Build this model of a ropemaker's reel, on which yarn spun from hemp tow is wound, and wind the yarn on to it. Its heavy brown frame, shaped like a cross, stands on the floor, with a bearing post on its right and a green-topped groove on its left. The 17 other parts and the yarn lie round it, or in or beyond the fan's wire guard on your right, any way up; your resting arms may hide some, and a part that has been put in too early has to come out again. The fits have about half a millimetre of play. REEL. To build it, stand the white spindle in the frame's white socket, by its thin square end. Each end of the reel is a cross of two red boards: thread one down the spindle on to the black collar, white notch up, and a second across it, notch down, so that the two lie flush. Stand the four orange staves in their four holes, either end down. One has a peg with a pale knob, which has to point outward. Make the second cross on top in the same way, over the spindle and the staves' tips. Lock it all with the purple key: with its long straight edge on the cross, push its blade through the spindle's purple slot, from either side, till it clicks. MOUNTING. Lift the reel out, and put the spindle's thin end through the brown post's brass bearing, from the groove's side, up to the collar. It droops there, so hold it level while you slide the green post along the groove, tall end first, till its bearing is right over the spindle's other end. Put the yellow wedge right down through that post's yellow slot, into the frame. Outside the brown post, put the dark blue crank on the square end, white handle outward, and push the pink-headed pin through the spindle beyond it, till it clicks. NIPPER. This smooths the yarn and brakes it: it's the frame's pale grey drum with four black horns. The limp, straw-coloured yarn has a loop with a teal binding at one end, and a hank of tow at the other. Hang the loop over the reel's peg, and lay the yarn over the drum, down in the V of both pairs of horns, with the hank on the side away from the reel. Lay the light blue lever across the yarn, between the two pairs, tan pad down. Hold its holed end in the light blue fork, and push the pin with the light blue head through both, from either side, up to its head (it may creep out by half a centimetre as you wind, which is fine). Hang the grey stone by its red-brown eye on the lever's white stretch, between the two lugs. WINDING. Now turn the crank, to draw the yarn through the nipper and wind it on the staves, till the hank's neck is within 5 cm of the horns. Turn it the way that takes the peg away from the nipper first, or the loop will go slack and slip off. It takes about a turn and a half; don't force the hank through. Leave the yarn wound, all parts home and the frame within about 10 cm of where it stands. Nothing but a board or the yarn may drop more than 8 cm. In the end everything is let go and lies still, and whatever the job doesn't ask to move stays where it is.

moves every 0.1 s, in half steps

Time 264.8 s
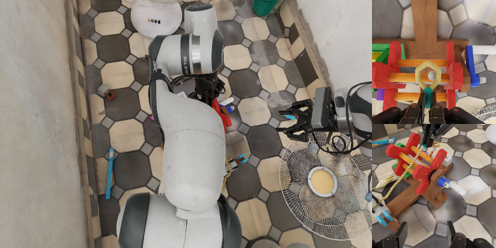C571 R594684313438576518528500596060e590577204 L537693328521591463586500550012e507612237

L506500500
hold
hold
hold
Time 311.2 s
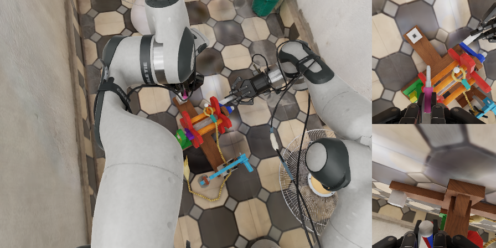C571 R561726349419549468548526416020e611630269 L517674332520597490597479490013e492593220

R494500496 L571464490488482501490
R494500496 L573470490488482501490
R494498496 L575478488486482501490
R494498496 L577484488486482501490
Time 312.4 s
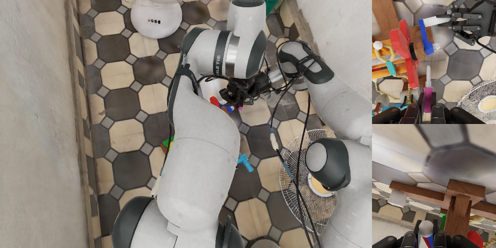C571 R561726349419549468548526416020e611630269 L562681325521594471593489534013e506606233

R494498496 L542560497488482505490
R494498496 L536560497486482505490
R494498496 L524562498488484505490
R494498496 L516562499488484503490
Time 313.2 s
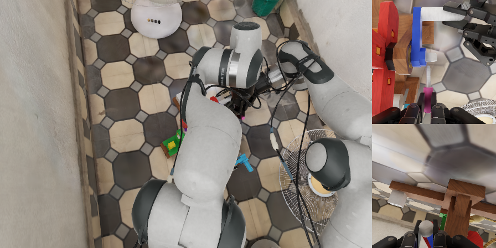C571 R561726349419549468548526416020e611630269 L569703324521591463586501550013e511618240

R494498496 L498490498
R494498496 L498492498
R494500496 L500492498
R494498496 L500492498
R494498496 L500494498
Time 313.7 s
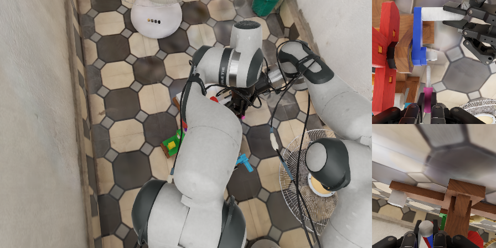C571 R561726349419549468548526416020e611630269 L569702324521591463586501550013e511618240

R494498496
R494498496
R494498496
R494498496
R496498496
R496498496
R496498496
R496498496 L498500504498500496490
R496498496 L496500506496500494490
R496498496 L497500510494502495490
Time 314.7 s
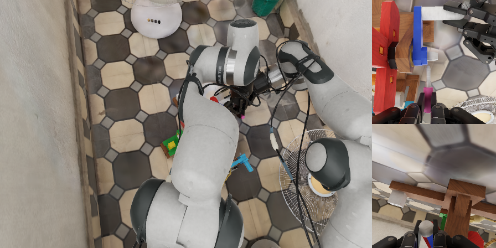C571 R561726349419549468548526416020e611630269 L569701324523589461586499551013e511620241

R496498496 L499500510494502496490
R496498496 L501498508496502496490
R496498496 L498500506496500496490
R496498496 L500498504
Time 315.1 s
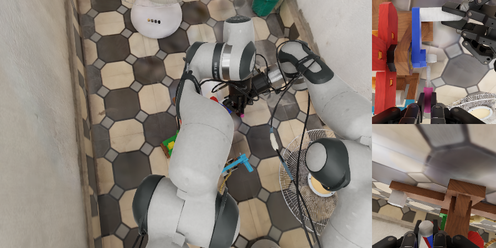C571 R561726349419549468548526416020e611630269 L568701325526587458586499550013e511625244

R496498496
R496498496 L500504504
R496498496 L497508508
R496498496 L497508508
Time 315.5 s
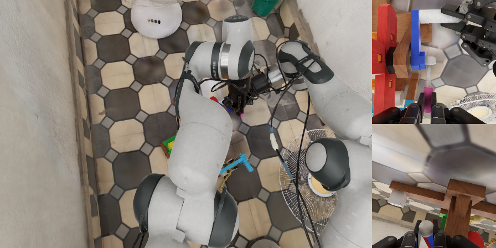C571 R561726349419549468548526416020e611630269 L568702326526587458586499550013e511627245

R496498496 L496508506
R496498496 L496506506
R496498496 L495508508
R496498496 L495510508
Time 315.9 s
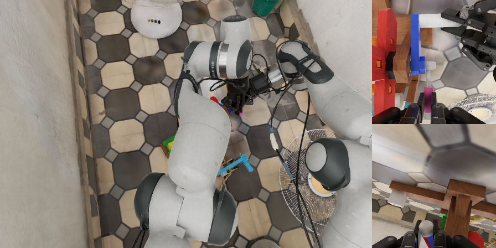C571 R561726349419549468548526416020e611630269 L567703327526587458586499551013e511629245

R496498496 L496508506
R496498496 L498506502
R496498496 L498504502
R496498496 L498504502
R496498496 L498504502
R496498496 L498504502
R496498496 L498504502
R496498496 L498504502
R496498496 L498504502
R496498496 L496506504
R496498496 L497508508
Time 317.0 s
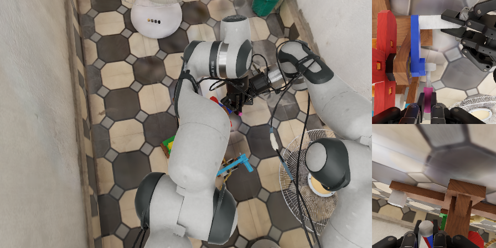C571 R561726349419549468548526416020e611630269 L567703328526587458586499550013e511630246

R496498496 L495512510
R496498496 L495512510
R496498496 L496506506
R496498496 L498504504
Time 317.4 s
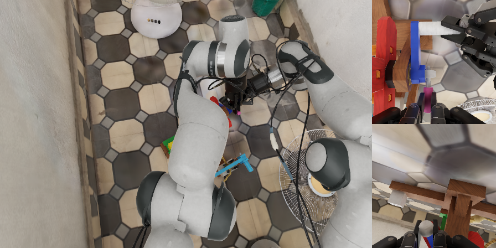C571 R561726349419549468548526416020e611630269 L566705329526587458586499550013e511633247

R496498496 L496506506
R496498496 L497508508
R496498496 L496506506
R496498496 L496506506
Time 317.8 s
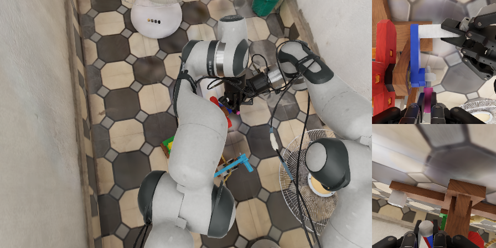C571 R561726349419549469548526416020e611630269 L566706330526587457587499550013e512636248

R496498496 L497508508
R496498496 L495510510
R496498496 L495510508
R496498496 L495510508
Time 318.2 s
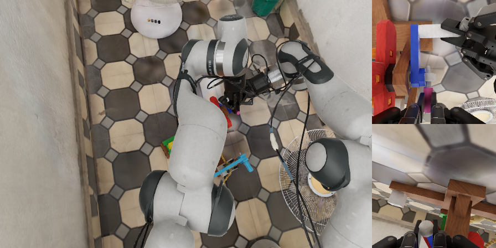C571 R561726349419549468548526416020e611630269 L566706330526586457587499550013e512638248

R496498496 L495510508e502510502
R496498496 L495510508e502510502
R496498496 L495510508
R496498496 L495510508e500512502
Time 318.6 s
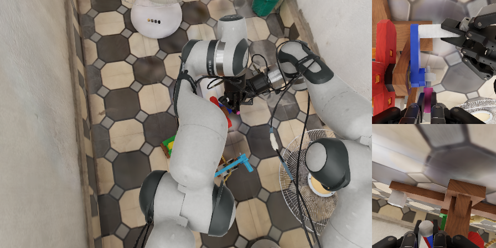C571 R561726349419549468548526416020e611630269 L566706330526586457587499550013e512637248

R496498496 L495510508
R496498496 L495510508
R496498496 L496504506e500500500
R496498496 L500500502e498488496
R496498496
R496498496
R496498496 L498500502500500500514
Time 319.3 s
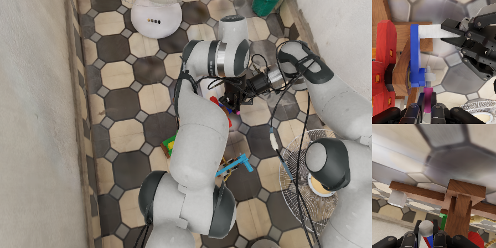C571 R561726349419549468548526416020e611630269 L566706330525587458587499550013e512636247

R496498496 L498500502500500500510
R496498496 L498498502500500500510
R496498496
R504504494 L496478506
